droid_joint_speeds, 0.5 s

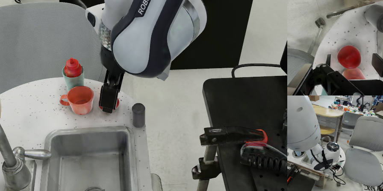R joints -38 57 5 -107 1 174 -26, 525 -334 35, 17 -3 -98, 21 98 0, 71. Camera 481 287 700, -3 -68 -73, -100 4 0

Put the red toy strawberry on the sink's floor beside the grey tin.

[0.01, 0.07, 0.00, 0.06, 0.00, 0.01, 0.00, 0.20]
